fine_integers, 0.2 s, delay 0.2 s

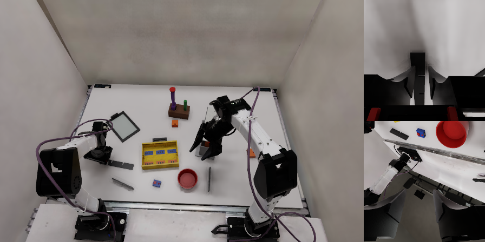R 231 -78 220, -23 61 -76, -37 -78 -51, 50. L 265 360 17, 6 37 -93, 99 -15 0, 27. Camera -127 -36 968, 56 3 -83, 4 -100 -1
23080,-7825,21989,-24566,3858,4569,5048,26525,36046,1715,-21720,-18691,-4235,2697

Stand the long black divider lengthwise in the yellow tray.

23550,-7361,21860,-24566,3022,4181,4975,26685,36016,2783,-21738,-18684,-4115,0
